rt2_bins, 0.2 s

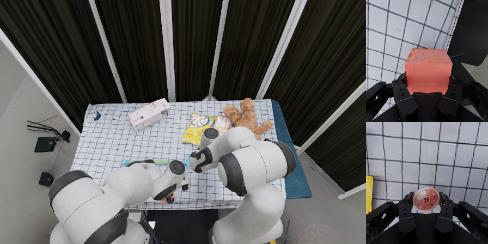R 394 -140 48, 0 0 -100, -100 -1 0, 46. L 203 78 73, -5 20 -98, -96 -27 0, 65. Camera -103 -13 1211, 56 0 -83, 0 -100 0

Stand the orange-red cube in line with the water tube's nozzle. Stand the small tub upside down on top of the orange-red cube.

0 128 128 146 128 128 128 237 127 128 146 128 128 128 181
